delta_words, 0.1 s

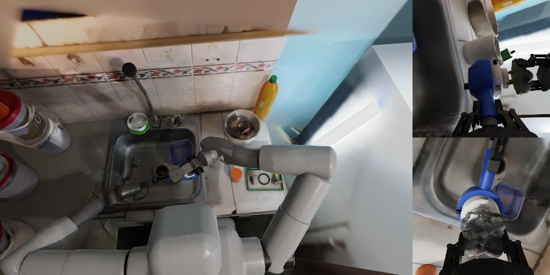R -78 914 310, -33 93 14, -54 -31 78, 52. L -189 966 282, 87 27 40, 34 -93 -12, 24. Camera 1238, -2 89 45, 100 2 0

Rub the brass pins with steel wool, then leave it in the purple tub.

R left 14 up 3 near 13 ccw 1 close 40 L right 0 close 24
